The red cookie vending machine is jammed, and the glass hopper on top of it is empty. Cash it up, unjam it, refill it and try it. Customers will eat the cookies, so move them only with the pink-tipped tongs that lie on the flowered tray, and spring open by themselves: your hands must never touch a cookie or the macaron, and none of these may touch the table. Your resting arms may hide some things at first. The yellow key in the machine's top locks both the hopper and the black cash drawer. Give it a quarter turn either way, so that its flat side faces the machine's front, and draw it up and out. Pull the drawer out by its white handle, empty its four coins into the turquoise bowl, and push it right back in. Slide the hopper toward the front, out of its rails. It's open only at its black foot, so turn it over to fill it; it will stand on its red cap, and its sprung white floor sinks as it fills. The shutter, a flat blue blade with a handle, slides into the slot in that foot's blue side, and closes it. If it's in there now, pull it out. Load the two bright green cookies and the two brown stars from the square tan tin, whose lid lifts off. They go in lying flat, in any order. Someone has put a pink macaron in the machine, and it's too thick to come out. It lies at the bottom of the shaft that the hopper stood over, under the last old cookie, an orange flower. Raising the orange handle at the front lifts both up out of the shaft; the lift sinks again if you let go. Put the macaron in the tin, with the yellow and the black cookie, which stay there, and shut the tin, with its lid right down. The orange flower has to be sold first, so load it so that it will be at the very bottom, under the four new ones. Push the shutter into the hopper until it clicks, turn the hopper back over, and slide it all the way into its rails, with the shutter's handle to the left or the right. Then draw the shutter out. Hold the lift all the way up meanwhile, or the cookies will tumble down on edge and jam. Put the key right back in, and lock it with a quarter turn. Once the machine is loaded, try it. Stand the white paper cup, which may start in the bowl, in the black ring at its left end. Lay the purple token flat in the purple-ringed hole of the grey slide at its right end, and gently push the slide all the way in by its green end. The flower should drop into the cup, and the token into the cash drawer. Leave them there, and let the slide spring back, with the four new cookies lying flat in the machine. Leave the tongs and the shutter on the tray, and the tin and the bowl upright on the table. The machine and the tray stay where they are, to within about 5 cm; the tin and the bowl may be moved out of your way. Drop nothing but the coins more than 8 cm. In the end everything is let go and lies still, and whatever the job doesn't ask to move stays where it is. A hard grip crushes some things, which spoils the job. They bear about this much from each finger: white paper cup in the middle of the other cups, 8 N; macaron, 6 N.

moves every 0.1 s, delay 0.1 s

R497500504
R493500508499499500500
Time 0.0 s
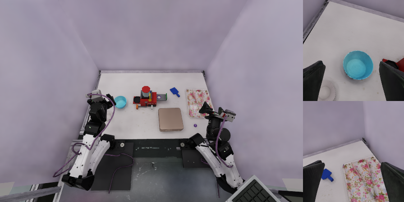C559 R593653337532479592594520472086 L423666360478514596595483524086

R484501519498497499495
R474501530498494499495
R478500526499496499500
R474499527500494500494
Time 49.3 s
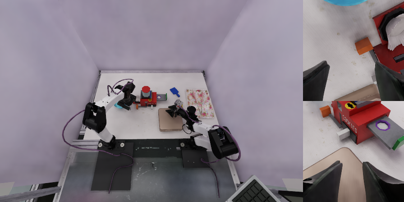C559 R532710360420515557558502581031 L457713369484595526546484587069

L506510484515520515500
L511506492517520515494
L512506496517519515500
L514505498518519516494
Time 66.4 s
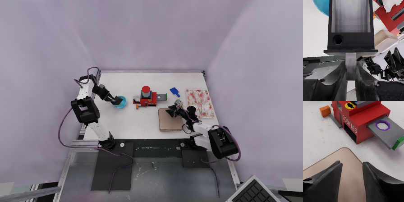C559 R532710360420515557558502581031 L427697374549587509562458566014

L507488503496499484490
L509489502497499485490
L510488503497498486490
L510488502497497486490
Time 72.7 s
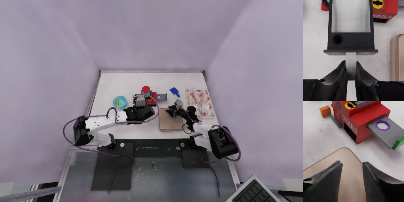C559 R532710360420515557558502581031 L486693348499557582600495504014

L531519502516502500490
L529523501514501498490
L528525501513500497490
L527527501512499496490
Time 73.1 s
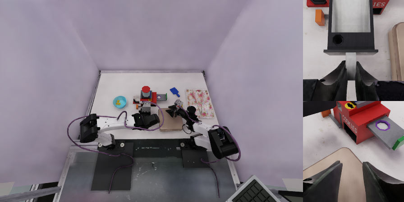C559 R532710360420515557558502581031 L493704345502553585600500498014

L521515504511498495490
L521516503510497494490
L520519503510496493490
L521527502510496494490
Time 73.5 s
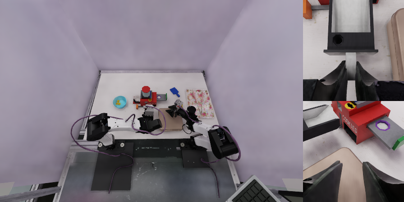C559 R532710360420515557558502581031 L497713344503552585600500497014

L516523501509497496490
L515520503509497496490
L515512505509497495490
L516513506509498495490
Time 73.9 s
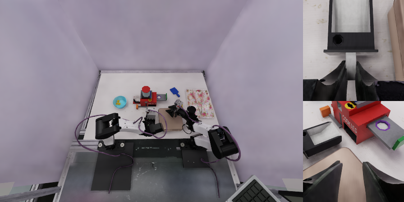C559 R532710360420515557558502581031 L500724343502552585600502497014

L512511505509498496490
L510503510509498497490
L507497513508499497490
L505496513507499498490
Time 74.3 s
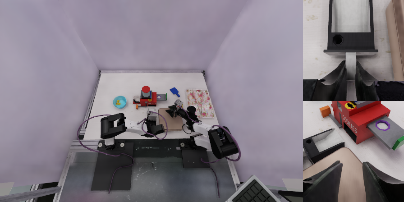C559 R532710360420515557558502581031 L502728343502551586600500497014

L504496514507499499490
L503496515506498500490
L503497516506498500490
L503497514506499500490
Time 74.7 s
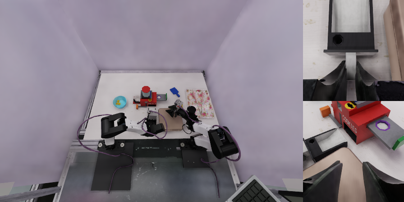C559 R532710360420515557558502581031 L502729346502550586600501497014

L503497513506499499490
L502497513505498499490
L502497511505498499490
L502497509505498500490
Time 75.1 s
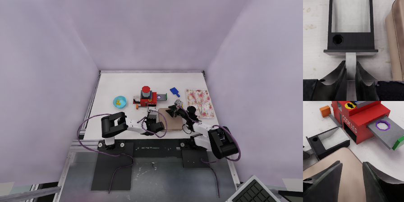C559 R532710360420515557558502581031 L502729348502550587600501497014

L503497507505499499490
L504497506505499499490
L504497505505499499490
L503496505504499499490
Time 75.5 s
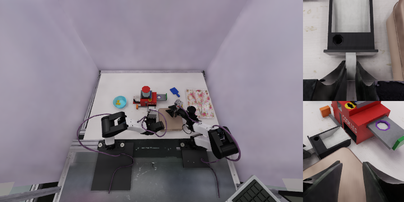C559 R532710360420515557558502581031 L502729348502549587600500497014

L502496505504498500490
L501496505504498500490
L501496504504498500490
L501495503503499500490
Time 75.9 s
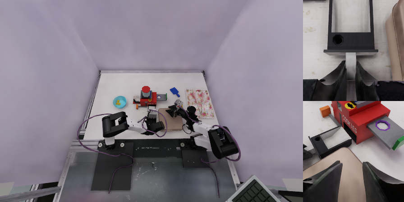C559 R532710360420515557558502581031 L502729349501548588600501498014

L502495502
L503495501
L503496501
L503496501
